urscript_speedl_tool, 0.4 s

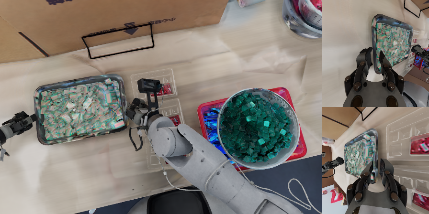R -101 880 202, -56 61 56, 78 61 12, 19. L -424 879 156, 42 71 57, 81 -58 12, 18. Camera 926, 0 98 22, 100 0 0

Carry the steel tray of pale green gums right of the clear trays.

speedl(in_tool([-0.001, -0.004, 0.002, 0.01, 0.00, 0.00]), a=5) # right
rq_move(217) # right
speedl(in_tool([0.002, 0.000, 0.001, 0.00, 0.00, 0.00]), a=5) # left
rq_move(218) # left
